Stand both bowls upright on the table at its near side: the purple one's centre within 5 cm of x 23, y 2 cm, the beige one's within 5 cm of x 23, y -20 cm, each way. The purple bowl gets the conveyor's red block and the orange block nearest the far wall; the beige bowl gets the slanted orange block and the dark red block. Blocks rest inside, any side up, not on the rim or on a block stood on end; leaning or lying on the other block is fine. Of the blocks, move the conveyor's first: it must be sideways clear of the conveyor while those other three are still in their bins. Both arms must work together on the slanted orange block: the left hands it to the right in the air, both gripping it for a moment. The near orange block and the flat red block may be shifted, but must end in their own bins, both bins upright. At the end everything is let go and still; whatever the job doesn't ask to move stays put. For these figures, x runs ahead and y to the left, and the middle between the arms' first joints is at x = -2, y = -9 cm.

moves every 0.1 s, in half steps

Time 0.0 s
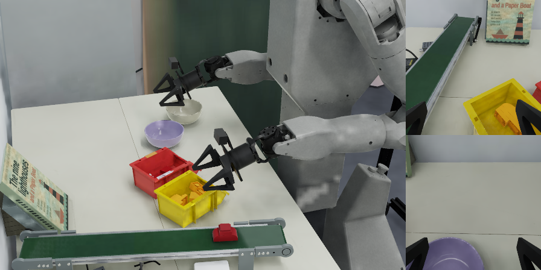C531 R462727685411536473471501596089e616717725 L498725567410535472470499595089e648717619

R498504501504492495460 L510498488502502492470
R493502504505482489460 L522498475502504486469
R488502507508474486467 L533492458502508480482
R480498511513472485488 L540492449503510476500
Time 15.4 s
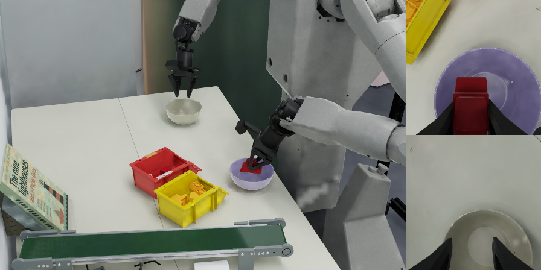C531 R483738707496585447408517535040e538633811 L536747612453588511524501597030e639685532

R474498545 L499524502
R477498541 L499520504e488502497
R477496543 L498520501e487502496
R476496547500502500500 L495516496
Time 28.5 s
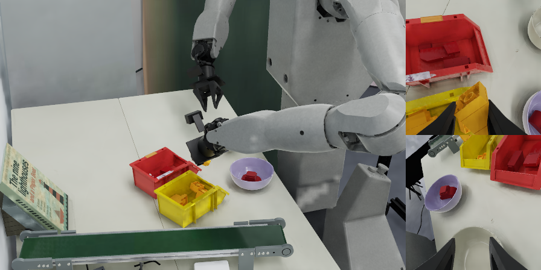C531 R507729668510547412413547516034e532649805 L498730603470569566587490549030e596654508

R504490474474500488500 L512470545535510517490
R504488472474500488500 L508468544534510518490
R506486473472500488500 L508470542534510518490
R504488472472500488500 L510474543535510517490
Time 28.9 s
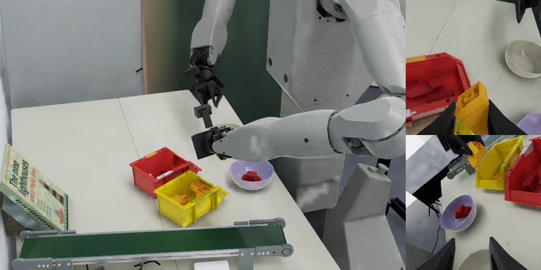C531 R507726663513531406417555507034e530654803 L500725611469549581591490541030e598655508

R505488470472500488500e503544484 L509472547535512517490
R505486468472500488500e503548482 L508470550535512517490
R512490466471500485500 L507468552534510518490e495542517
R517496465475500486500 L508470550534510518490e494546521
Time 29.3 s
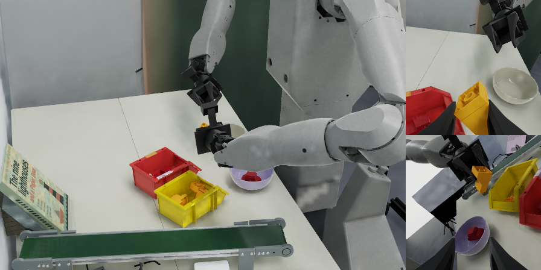C531 R506721656514508401422562494034e530662799 L502718620471521593595493531030e597661511

R511492464478500489500 L514474550535512517490
R507496477487500494500 L511488534522508509490
R505498476493500496500 L502484528519506508490
R505496475493500496500 L501478525520506510490
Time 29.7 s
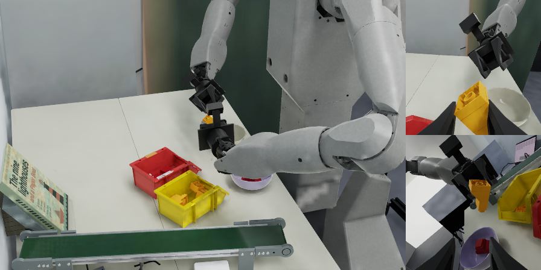C531 R508720651514498401425565488034e529668796 L505716627476503597597495524030e595668514

R505498476493500496500 L500478521518504510490
R509498478 L501484519512504508490
R508502481 L501486517511504505490
R505502483 L498486514509502505490
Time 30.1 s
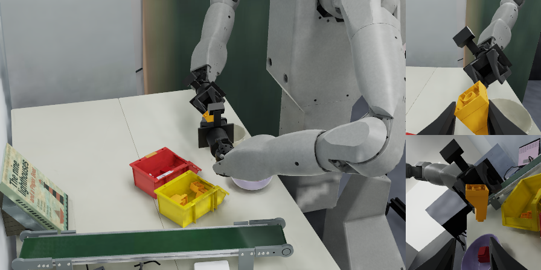C531 R508719647514495401426565486034e528671793 L505715630478494597598497522030e594671515

R504502487 L497486510507502504490
R504500487 L499486510507502506490
R505502485 L497484510508502507490
R504502487 L497486510507502504490
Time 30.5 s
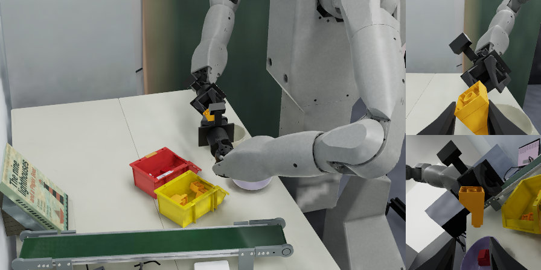C531 R509719645514495401426566486034e528673792 L506714632480490597598498520030e593672516

R505502491 L496488507
R503504497 L494488505
R504504499 L496490501
R504504499 L496490501
R502504499 L496490501
L496490501
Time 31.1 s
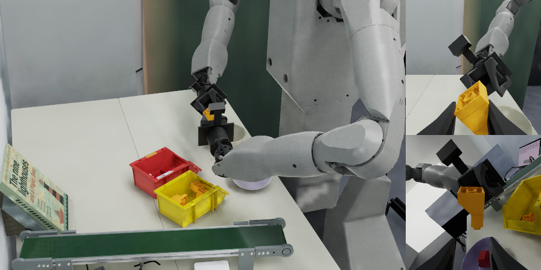C531 R509719644514495401426566486034e528674791 L505713632480489597598499520030e593673517

L497492503
L499496502
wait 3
R499500496
R501500490499500502500
R503500484
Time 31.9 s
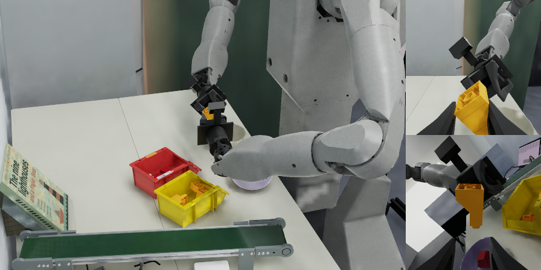C531 R509720643514495401426565486034e527674791 L505713632480488597598499520030e592673517

R501500484
R501500484499500502500
R500500485
R501498484499498502500
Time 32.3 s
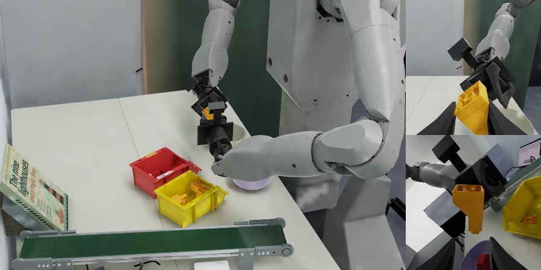C531 R510720640514495401425565486034e527677789 L505713632480488597598499520030e592673517

R499500483
R497498489
R499498489
R500498487
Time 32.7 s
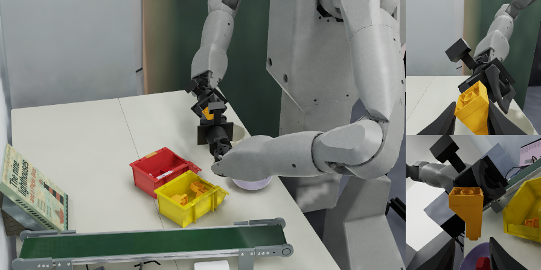C531 R509720637515495401425564486034e526678787 L505713632480488597598499520030e592673517

R500498485501500502500
R501496484
R501496484
R500496485
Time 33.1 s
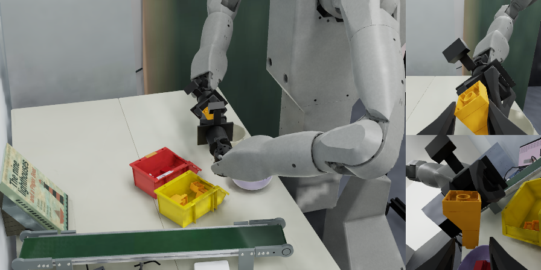C531 R509720634515496401424564486034e525680786 L505713632480488597598499520030e592673517

R502496486
R502498486
R503498484
R501498488
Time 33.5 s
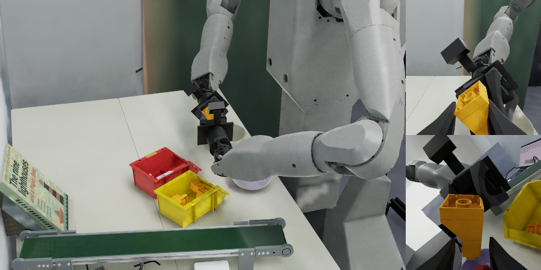C531 R510720632515496401424564486034e525681784 L505713632480488597598499520030e592673517

R500498494499498502465
R498498499499500502465
R498498499500500500480
R500498500500500500484
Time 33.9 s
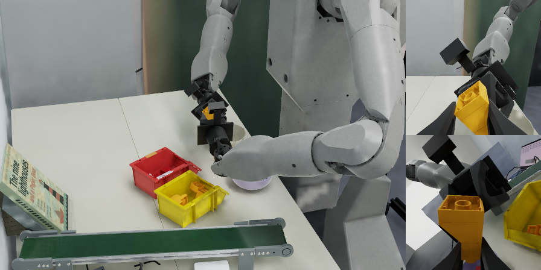C531 R510720631515496401424563486016e524681783 L505713632480488597598499520030e592673517

R498498499500500500484
R498498499500500500484
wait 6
L500500500500500500514
L500500500500500500508
L500500500500500500507
hold
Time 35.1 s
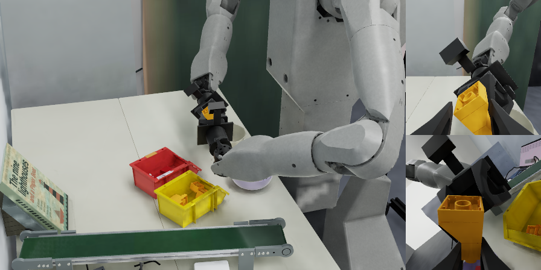C531 R510720631515497401424563486016e524681784 L505712632480488597598499520037e593673517

hold
hold
R500504527504500501490 L504504472496498499540
R497508553510500503490 L507510442492494498540
R497508547508500502490 L505510447494496498531
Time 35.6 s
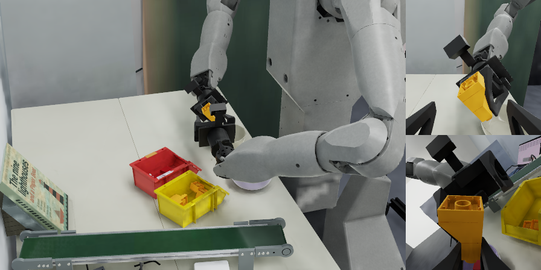C531 R509721636515500401423563488016e525678787 L506713627479490597598499521075e595670515

R501514540519500506490 L496516451484490491512
R511516534531498509490 L488518457475484486500
R511510539536498513490 L489512459469482487500
R502514542535500515490 L489514453467480486500
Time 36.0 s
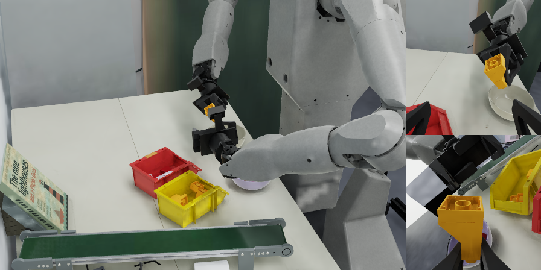C531 R511724643515519403420560499016e526670793 L504717620470506595595494531082e600664512

R503512538536500513490 L489516453469480487500
R506512537536500513490 L490514457470482487500
R510512536534498512490e512472522 L489514459469482487500
R510512538534498512490e513478519 L487514459469482485500
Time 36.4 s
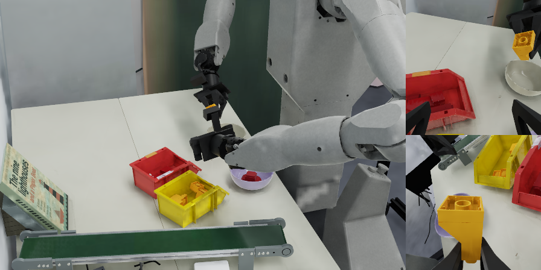C531 R511727651511547413414549515016e527663797 L501722610458534584588493547082e605657508

R510514538534500512490 L487512459469482485500e519484493
R518520539537500509490 L487514459469482487500e516488496
R514518538536500511490 L490516462470482487500
R511512534534498512490 L500524465470484483500
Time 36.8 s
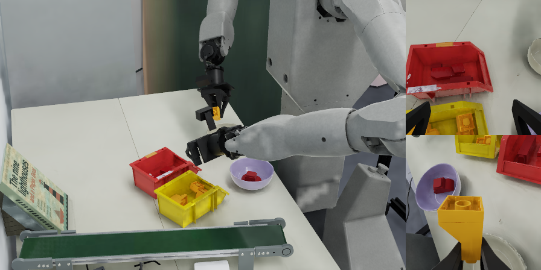C531 R513732659507569428411536527016e528660799 L499725602453557568580495560082e607654507

R509510534534498512490 L490518462469482485500
R509512534534500512490 L485510460470482487500
R511512533535500510490 L484510462470482487500
R513512533535498510490 L486512462470482487500
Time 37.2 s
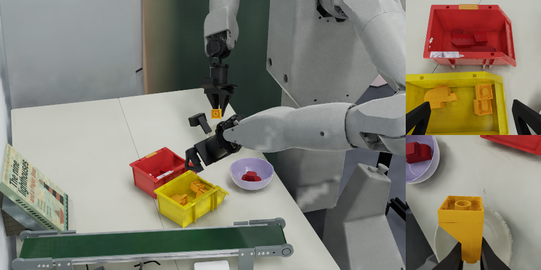C531 R514735667499586450408519535016e527660799 L497730592452575545571502571082e606653507

R512514529535498510490 L486512464471482485500
R512520529535498510490 L484512470471484485500
R515540525531498509490 L481520473471484485500
R515556525529498509490 L478528475471484485500
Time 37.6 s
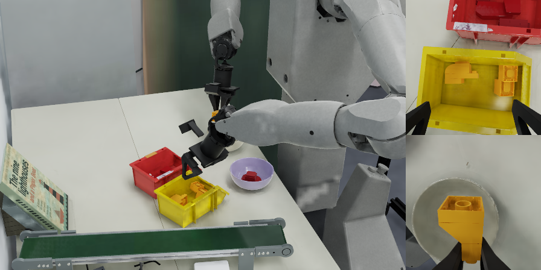C531 R514740674490595472407501537016e525665795 L494734584457588521562511578082e600656508

R516566515518500503490e482524476 L481538486479490486500
R510560501e478510481 L480538496485494487500
R488540492 L482534499488496490500
R475518493 L489520501493498494500e465500504
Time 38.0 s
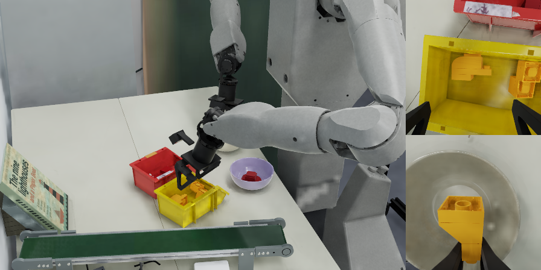C531 R517752676490597478407499537016e523668792 L491741582464593509559515579082e592662511

R496520499 L491520503497498495500e468490501
R505522497e484498491 L485514500497498497500
R505522497e482496490 L475508493494498500500
R491512495 L487512502
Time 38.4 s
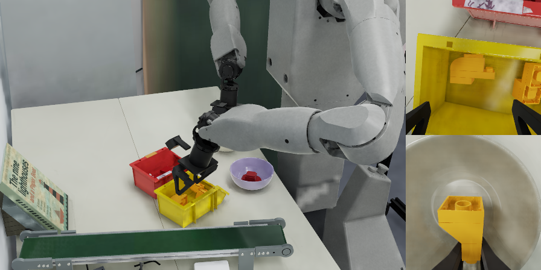C531 R519756676492597478407501537016e521668791 L490744582467594507558515580082e587661512

R483504493 L494512505e471484498
R496510499 L496512501499500498500e470478497
R501514498 L488508497497500497500e469482499
R502516499 L470496495495500503500
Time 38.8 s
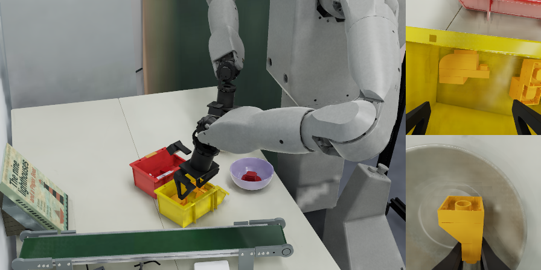C531 R516758675490597478407499537016e520669790 L490748582470595506559514580082e584659512

R504514499 L479500500
R502508499 L495506503
R502504499 L502506501
L502504501
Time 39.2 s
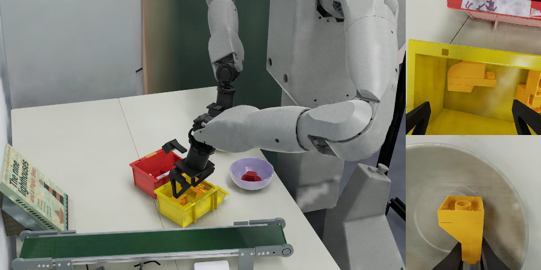C531 R516759675490597477407499537016e520669790 L488748583469595505559515579082e582660512

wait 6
R502500501501500498514 L500506500
R502500501501500498512 L499512502
R500500500500500500510 L499512504
L499512504
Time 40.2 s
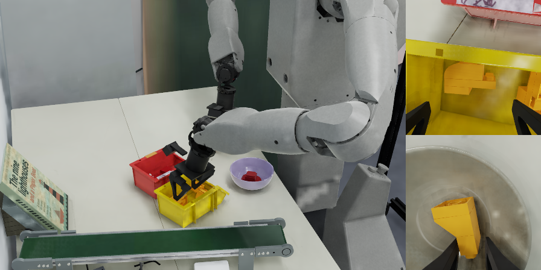C531 R516759675490597477407499537026e520669790 L488750583470595505559515579082e581660513

L497512503
L498510501500502500500e487496500
R499494502 L497512503e487496502
R501488502 L493508502
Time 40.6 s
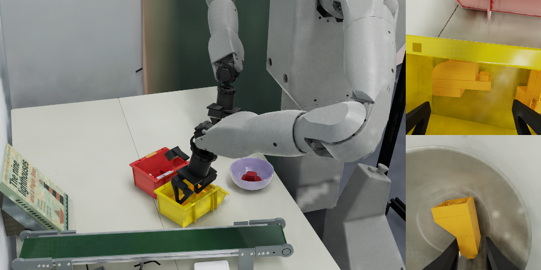C531 R516759675491597477407500537026e520669790 L490754583471596505560514579082e580661513

R501490502 L485500502
R501488504 L491504502
R498488506 L493510502
R499488504 L493508502
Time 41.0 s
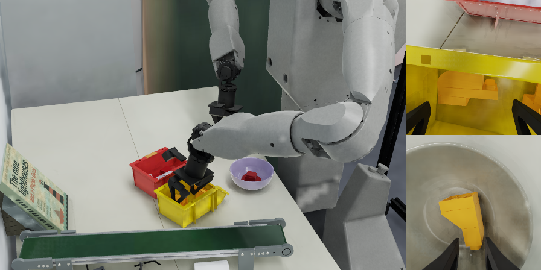C531 R517757676491597477407500537026e521668791 L487755583469595505560515579082e579661514

R499488504 L493508504
R501486504 L497512503
R501488504 L498512501
R499488504 L498512501
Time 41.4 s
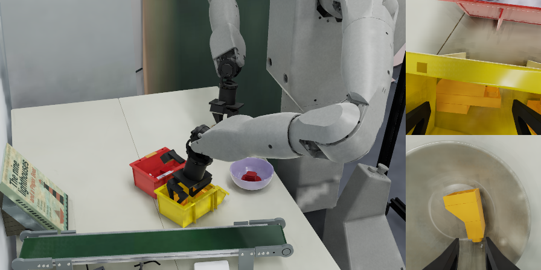C531 R518755676492597477407501537026e521667791 L486757583469595505560515579082e578662514

R497486503 L497512503
R497486503 L496510505
R497486503 L496512505
R497486503 L495514503
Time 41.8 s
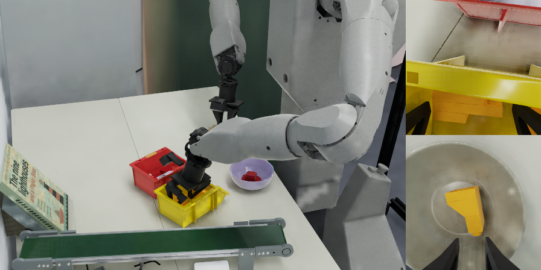C531 R518753677492597477407501537026e521666792 L486759583469595505560515579082e577663515

R498486501 L496512501
R497486503 L499506502501500498460
R498484506 L501502502501500498460
R497486503 L501498502500500500460
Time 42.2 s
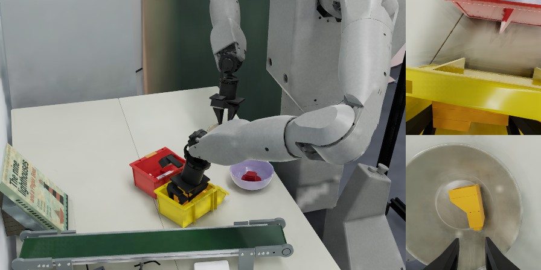C531 R519751677492597477407501537026e522665793 L485760584470595505560515579064e576664516

R495492503 L499498502500500500460
R496496501 L499498502500500500460
L499498502500500500460
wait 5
R501476504 L505484497
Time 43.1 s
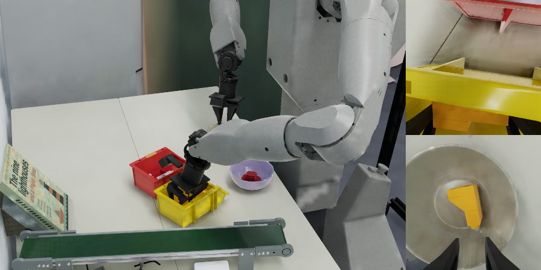C531 R518749678491597477407500537026e521664794 L485760584470595504560515579064e576664515

R503452509 L511466497
R488444492496486501540 L515442500503502503490
R474450474494474500540 L512426489504500507490
R462468466495476503528 L508418488507502511490
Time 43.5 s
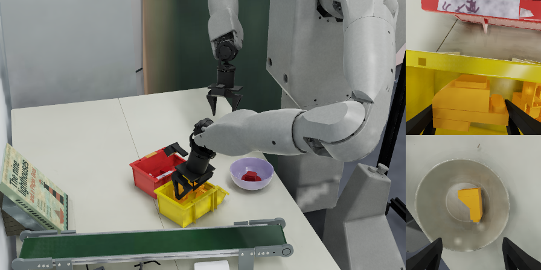C531 R516740676495596474404502527063e519660794 L489750585468594508561514578064e581660513

R467482465495482503509 L511420493511506512490
R473492465496482501500 L511422497511506514490
R474490474495488503500 L506446493505504510490
R468488468493484502500 L522464511508516507490
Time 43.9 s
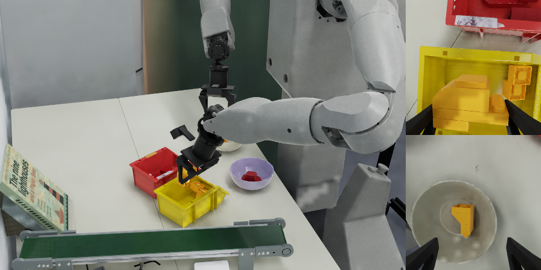C531 R512737670498596471401503515068e512657790 L491738585462591515564514576064e588653508

R468490461494476500500 L542470527512530503490
R460490451494472500500 L557478540512538501490e541486489
R454484443491472502500 L551488532508536500490e539498495
R449484439491470503500 L553504532509536498490
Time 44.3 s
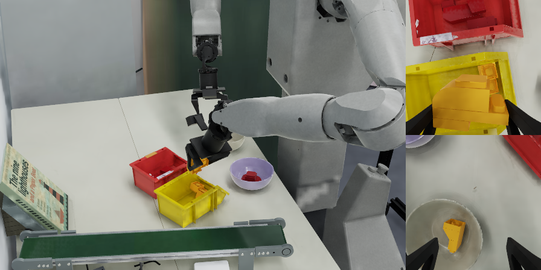C531 R506736661506594467400505495068e504656784 L500733593467589531582510557064e594650507

R449486439493468502500e454502451 L568514539510538495490
R452488436494468500500e454508445 L558502538509538497490
R453492434494470500500 L546494535508536500490e518510501
R482502461499480498500 L521492521506522502490e518518503
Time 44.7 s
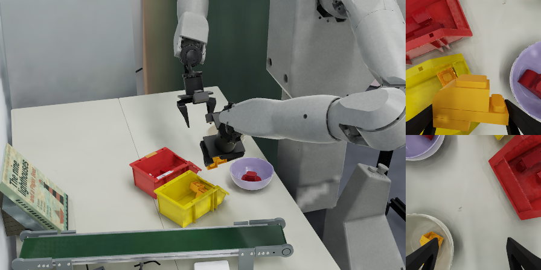C531 R498735650514593466403505474068e495655774 L510734600479588543593505536064e596650506

R466492454497482503500e473510457 L536502525506524500490
R457490448498476501500e469512449 L563516533506530493490
R466500452499482502500 L546506526506524495490
R475504451502480501500 L531498524506522500490e509514505
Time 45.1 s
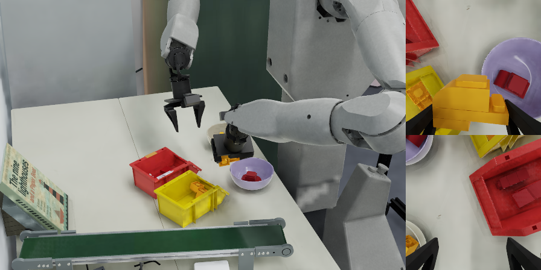C531 R490733642518593467408504462068e489656764 L519736606489586550598501519064e598652507

R470500445502476499500 L530496526506526500490e508520507
R452496442501480502500e473516438 L543504530507526498490
R452490436499480504500e478524435 L555512533508526494490
R466504440502478501500 L546502535507530498490
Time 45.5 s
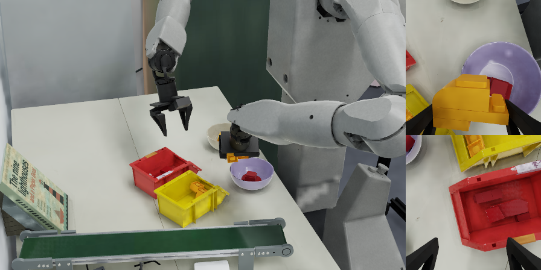C531 R481731631521593470414502449068e483657752 L527737611500584554600499501064e599655508

R480522456507480498500 L533498529506526500490
R475518445504478501500e482522426 L534498533506528500490
R470518441503476505500e489530426 L543502531507532498490e493526510
R483528458503484503500 L534502527505526497490e499528510
